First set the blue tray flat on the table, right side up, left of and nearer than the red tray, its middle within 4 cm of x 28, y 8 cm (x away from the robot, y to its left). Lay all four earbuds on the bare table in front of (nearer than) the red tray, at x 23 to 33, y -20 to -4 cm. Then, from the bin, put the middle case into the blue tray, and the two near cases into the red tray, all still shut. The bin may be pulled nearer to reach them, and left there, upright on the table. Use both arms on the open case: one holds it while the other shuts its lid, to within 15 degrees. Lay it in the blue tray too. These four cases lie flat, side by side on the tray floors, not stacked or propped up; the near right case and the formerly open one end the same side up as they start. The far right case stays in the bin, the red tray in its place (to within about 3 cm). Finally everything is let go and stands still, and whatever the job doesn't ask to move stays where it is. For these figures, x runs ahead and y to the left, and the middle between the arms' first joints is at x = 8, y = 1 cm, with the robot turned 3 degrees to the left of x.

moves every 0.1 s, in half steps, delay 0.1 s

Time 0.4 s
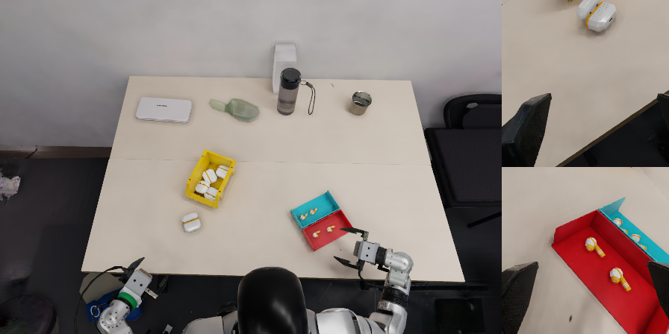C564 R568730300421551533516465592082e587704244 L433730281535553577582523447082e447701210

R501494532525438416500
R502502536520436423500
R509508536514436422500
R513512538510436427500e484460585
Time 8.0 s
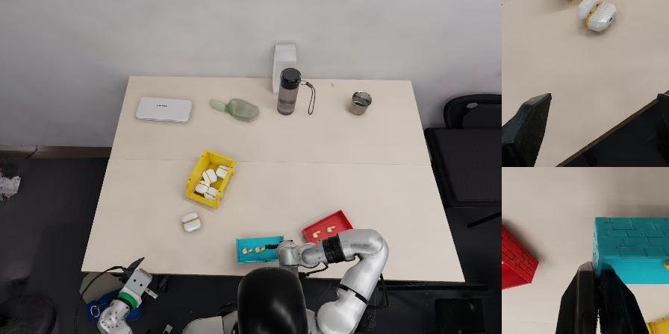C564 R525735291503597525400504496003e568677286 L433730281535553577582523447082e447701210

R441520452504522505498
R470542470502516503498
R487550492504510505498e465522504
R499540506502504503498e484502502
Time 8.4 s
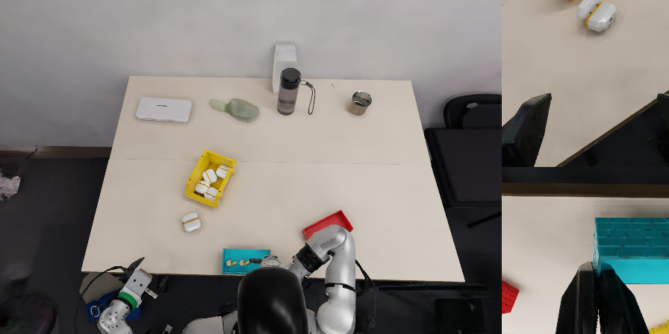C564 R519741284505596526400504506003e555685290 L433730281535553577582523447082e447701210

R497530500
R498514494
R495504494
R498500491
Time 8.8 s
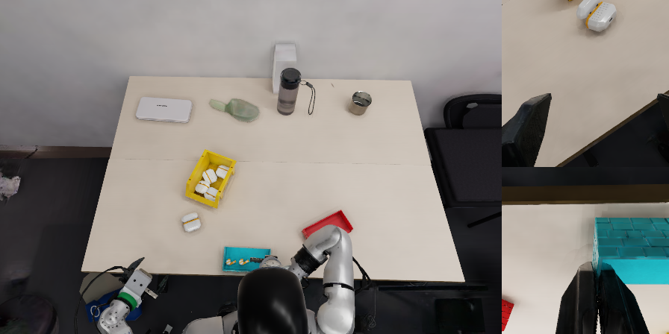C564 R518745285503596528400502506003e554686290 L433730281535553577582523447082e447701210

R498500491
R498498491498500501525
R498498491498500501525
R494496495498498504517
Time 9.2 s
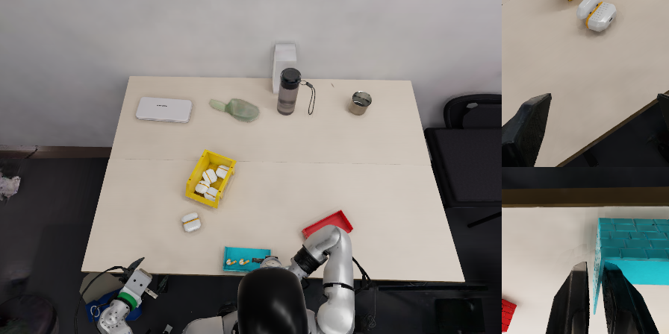C564 R519745285505596527400503506025e553686290 L433730281535553577582523447082e447701210

R492496496e492488503
R495496496e491488504
hold
hold
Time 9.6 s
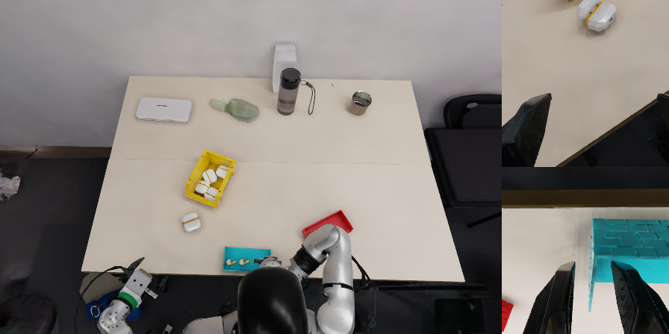C564 R518745285503596527400502505027e553685291 L433730281535553577582523447082e447701210

hold
hold
R501478502
R500456503
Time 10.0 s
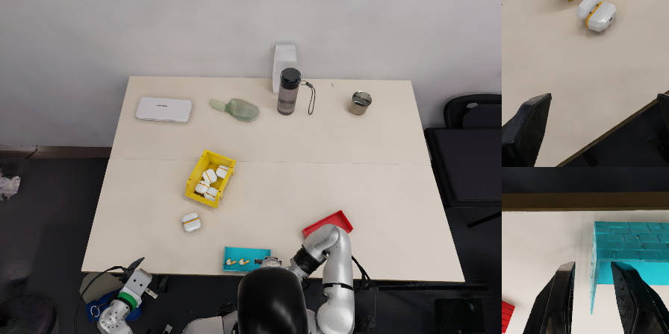C564 R518744284503596527400502505027e554683291 L433730281535553577582523447082e447701210

R514432509496510505500
R532420516490520507500
R568444534479542516500e619442458
R589472546471556522500e636456428
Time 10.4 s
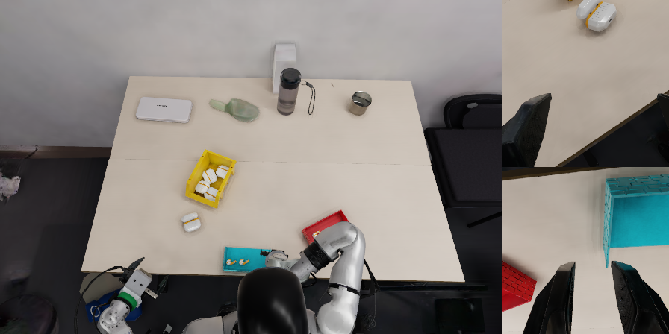C564 R525732289503597522402498521027e565676287 L433730281535553577582523447082e447701210

R605494553465568526500
R600500557464566529500
R604496565466568531500
R605494566466570531500
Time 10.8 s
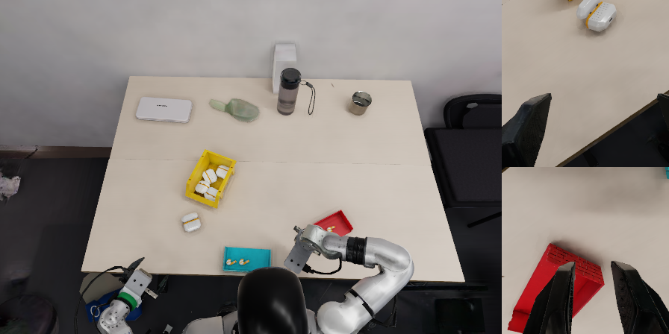C564 R547732299495600501422495562027e583671275 L433730281535553577582523447082e447701210

R604498569467572530500
R606502571469574528500
R580512557478562524500
R557520542486548518500
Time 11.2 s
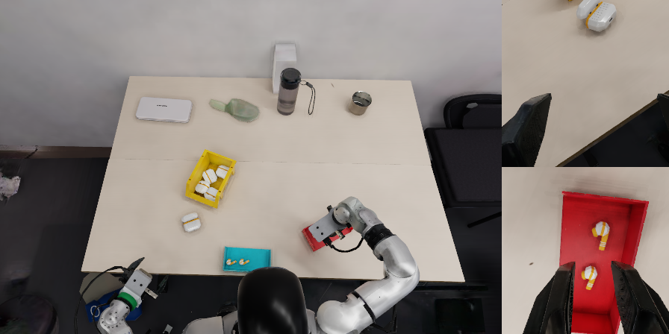C564 R564735309478597487454502589027e585673273 L433730281535553577582523447082e447701210

R529510526496526511500
R515500516501514504500
R507492510502506503500
R502494506
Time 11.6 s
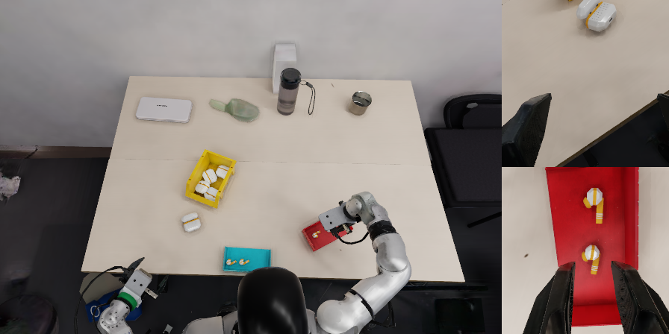C564 R567737311474595486463503593027e584676275 L433730281535553577582523447082e447701210

R502494506
R502496506
R502496506
R502498503
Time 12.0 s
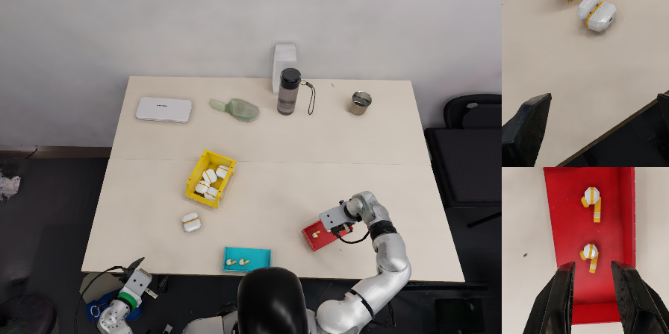C564 R568736312473595487464502593027e583676275 L433730281535553577582523447082e447701210

hold
hold
R501524494500498500500
R499548488
R501558492
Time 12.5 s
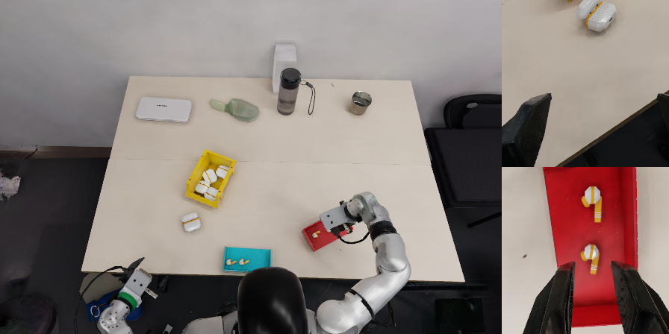C564 R567740311471595486464503593027e583678275 L433730281535553577582523447082e447701210

R505556496
R506534501
R508514501
R509504498
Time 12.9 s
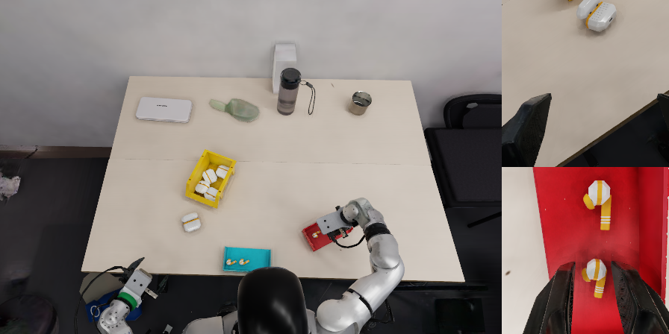C564 R567746311471595487464502593027e582682276 L433730281535553577582523447082e447701210

R506504498
R505504496
R505504496
R505504496500498497482
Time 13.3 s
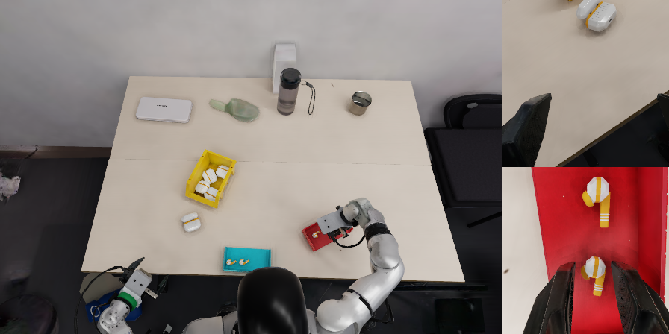C564 R567746311471595487464502593027e582682276 L433730281535553577582523447082e447701210

R505506496500498497482
R505506494498498497490
R504504495496498498492
R504504495496500498492
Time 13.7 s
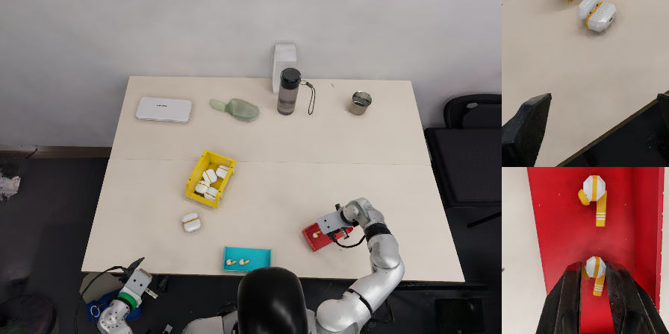C564 R567746311471595488463500593018e582682276 L433730281535553577582523447082e447701210

R504504495498500497492
R504504495
R504504495
R502504496
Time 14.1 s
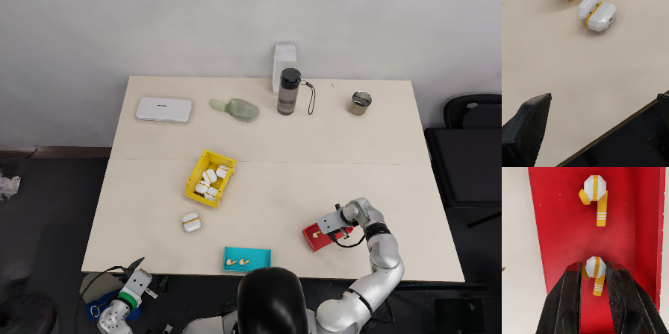C564 R567746311472595488463501593018e582681276 L433730281535553577582523447082e447701210

R504504495
R502486493
R502468489
R484464452500512503490
R463466418504522505490
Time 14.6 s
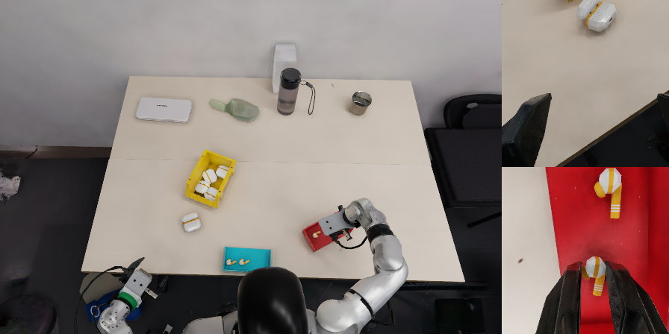C564 R569743308475596487466503594018e585677271 L433730281535553577582523447082e447701210

R448482384502530506490
R435494374500530507490
R443512388499526506490
R453524408498520504490
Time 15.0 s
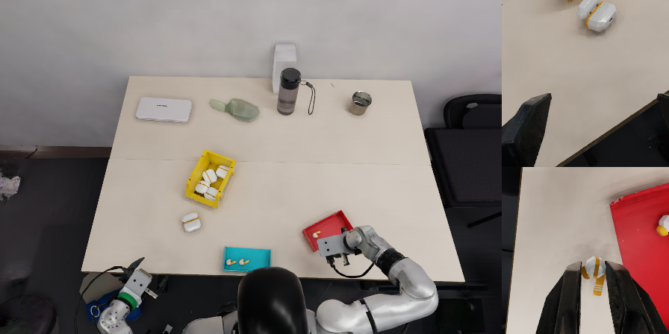C564 R563741287472596494486502599018e591669259 L433730281535553577582523447082e447701210

R470532447498510504490
R485534476
R492522496
R496510501
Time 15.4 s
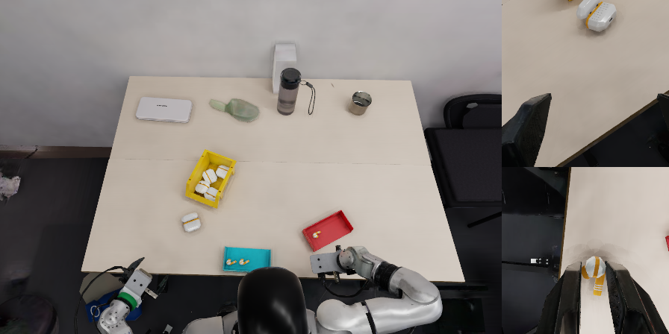C564 R559746280471595494490503599018e592668257 L433730281535553577582523447082e447701210

hold
R496500501
R497500500501500502514
R496498498501500502510
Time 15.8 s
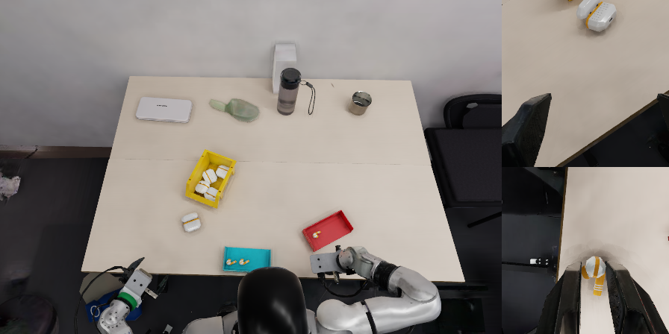C564 R560747281471596494490503599019e592669257 L433730281535553577582523447082e447701210

R496498498501500502506
hold
hold
hold
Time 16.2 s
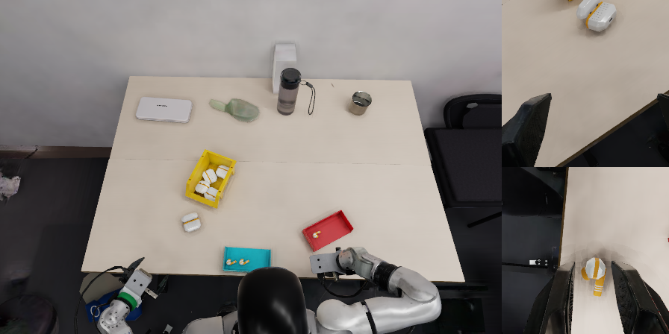C564 R559747280471595495490503600027e592668257 L433730281535553577582523447082e447701210

hold
R500480503
R500460503
R493440538503482508500
R483432568505466514500
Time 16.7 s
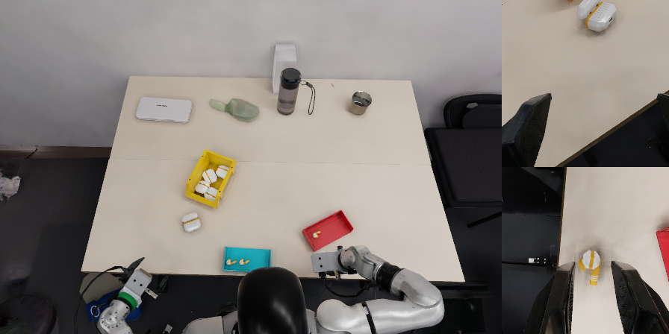C564 R559741282470595495488502599027e592668258 L433730281535553577582523447082e447701210

R479448608510450520500
R482466626513442520500
R489490608512452516500
R504500585513468510500
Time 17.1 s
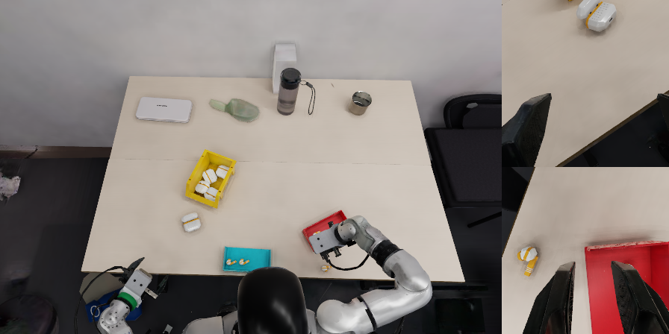C564 R554736300461591487457494590027e589672266 L433730281535553577582523447082e447701210

R506500548509484506500
R505496524507494502500
R504492512
R500494507
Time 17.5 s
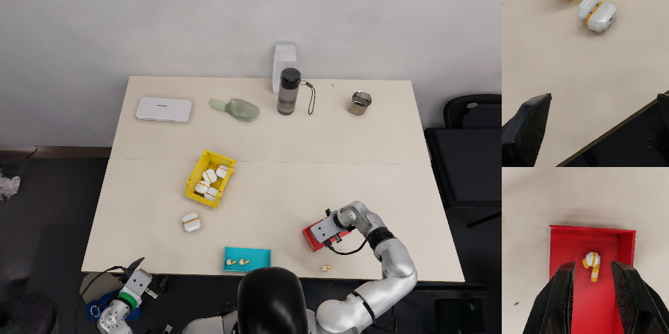C564 R555737305460591486451491587027e586676272 L433730281535553577582523447082e447701210

R500494507
R500494507
R500496507
R499496506
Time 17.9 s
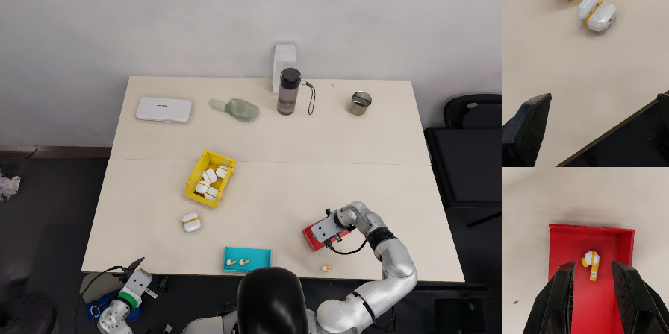C564 R555736305460591487451491586027e586676272 L433730281535553577582523447082e447701210

R498496504
R497498502
hold
hold
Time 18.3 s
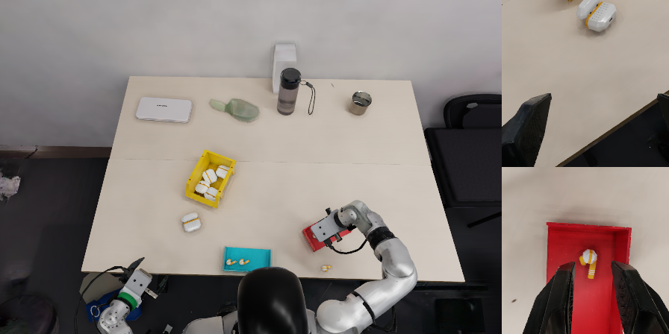C564 R555736306460591488451490587027e586676272 L433730281535553577582523447082e447701210

hold
R500522500498504501500
R501546502498508501500
R506558501498506501500
R507556500
R507536500
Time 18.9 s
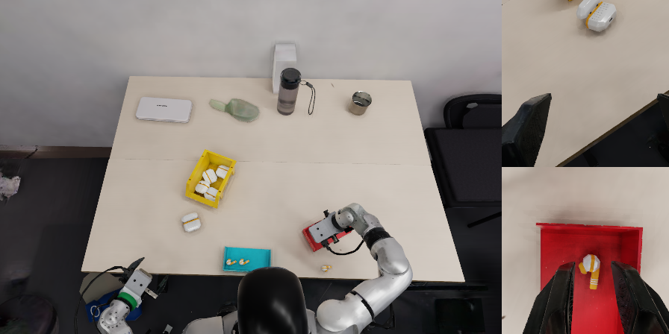C564 R554744306458590488453490588027e585679273 L433730281535553577582523447082e447701210

R507518500
R508506497
R504506495
R504506495
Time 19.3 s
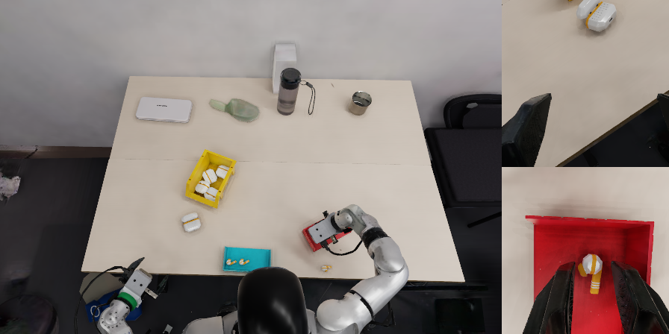C564 R555746306458590488453490588027e584681274 L433730281535553577582523447082e447701210

R505506494
R504506495499500498482
R503504498499500498482
R502502499499500498491
R500502497499500498492
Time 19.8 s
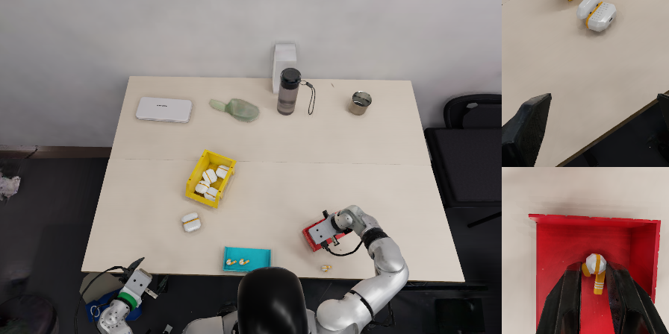C564 R555746306459590488453490588017e584681274 L433730281535553577582523447082e447701210

R502502499499500498492
R502502499500502500492
R502484499
R500466497
R492434483500504500490
R480410470502508503490
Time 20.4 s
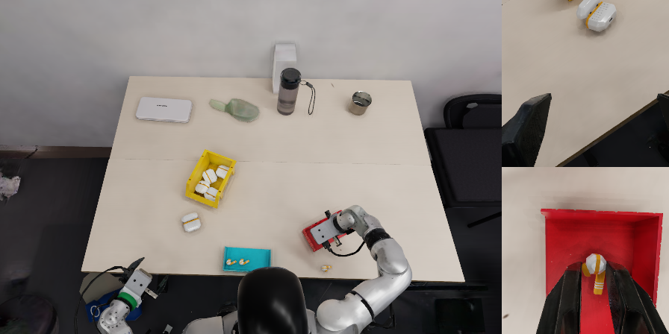C564 R557743305460591489454491589017e586678271 L433730281535553577582523447082e447701210

R468426427501530504490
R455456394499546506490
R451498382498550504490
R452528386496544505490
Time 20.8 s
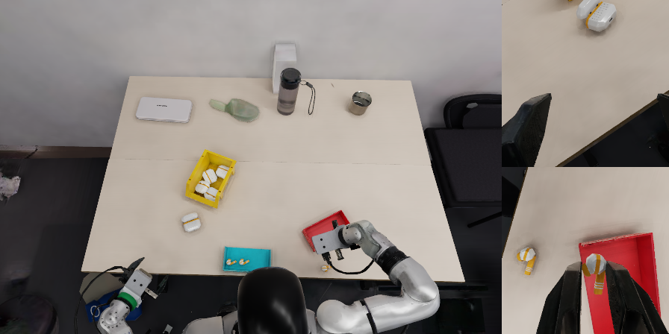C564 R553732291459591502479489597017e591667258 L433730281535553577582523447082e447701210

R468560427497526502490
R484576465498510501490
R493568490
R504550499
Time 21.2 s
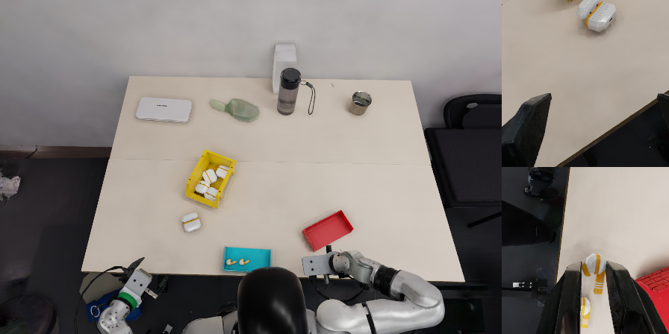C564 R549743281459591504490491599017e592668256 L433730281535553577582523447082e447701210

R503524500
R500510500
hold
R498502497
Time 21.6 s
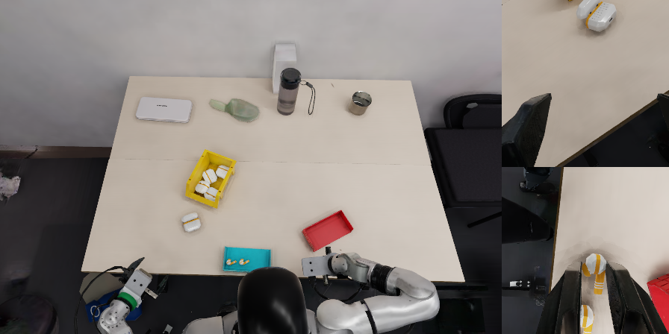C564 R550746282459591505491490599017e592670258 L433730281535553577582523447082e447701210

R496500495500498503514
R496498495500498503511
R498498497500500503507
hold
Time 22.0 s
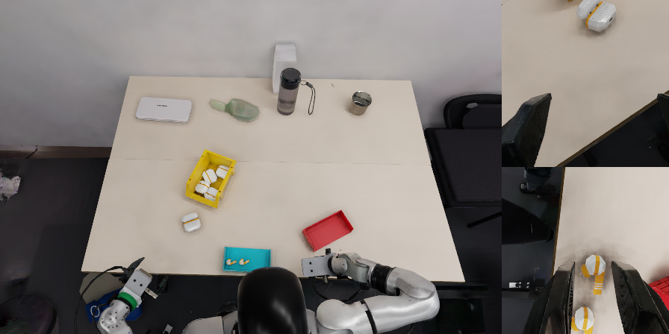C564 R549746282458591505490490599027e592670258 L433730281535553577582523447082e447701210

hold
hold
hold
R499480498
R497460500
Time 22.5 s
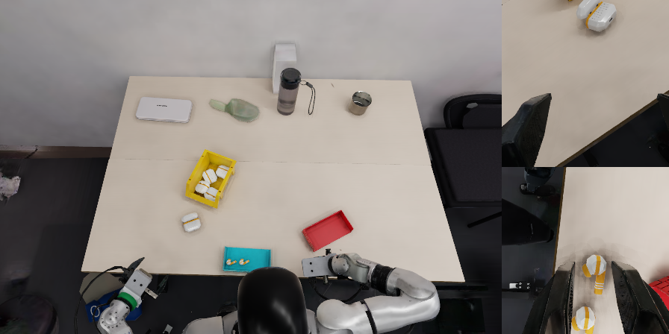C564 R550745282459591506491490599027e592670258 L433730281535553577582523447082e447701210

R451442502495498506500
R410438503487496512500
R376456501480494517500
R366476498476496518500
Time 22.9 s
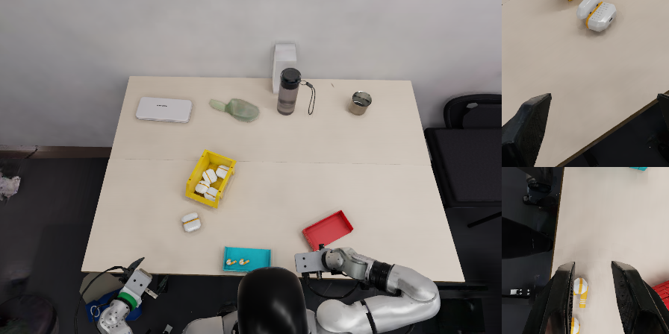C564 R537736283453588500488494599027e589670264 L433730281535553577582523447082e447701210

R360488500475498516500
R366488511478502514500
R366488515479504516500e410556580
R363488518480502517500e405556564
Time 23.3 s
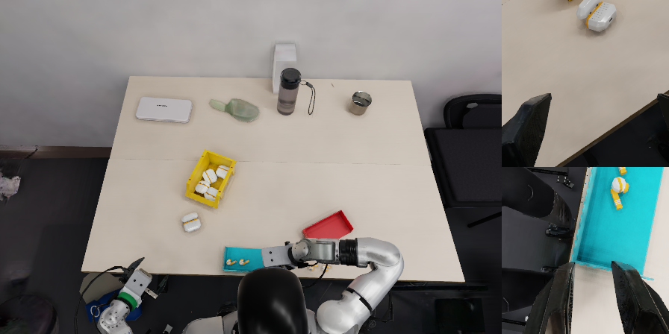C564 R514735281445582485484507598027e579678279 L433730281535553577582523447082e447701210

R394496522486504515500
R427504522491504512500
R465502516498504507500
R480496510
